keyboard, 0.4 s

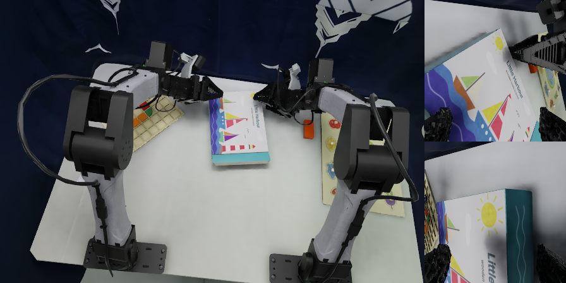R 166 742 469, -70 62 35, 66 75 -2, 69. L 11 698 462, 86 50 13, 51 -77 -38, 70. Camera 793, 1 91 41, 100 -1 0

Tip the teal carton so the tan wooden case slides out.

R> a2 f2 L> d1 r1 w1 x1
